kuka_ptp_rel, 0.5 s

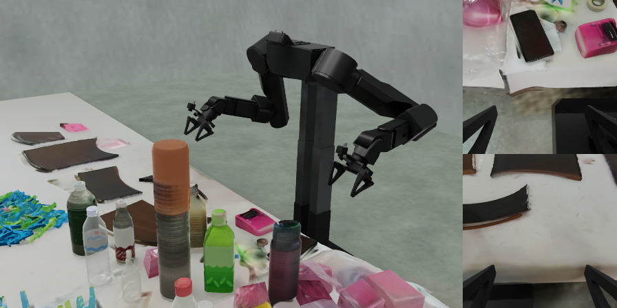R joints 27 20 -24 -127 -30 6 60, 381 -350 139, 71 0 -70, -1 -100 0, 99. L joints -54 -24 46 127 49 -16 -51, 261 420 158, 64 0 -77, 0 -100 0, 99. Torso joints 60. Base. Camera 1321 1468 800, -50 -80 -34, -85 53 0

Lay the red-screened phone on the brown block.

SET_base({forward 23.6, left 7.4, turn_left 0.00})
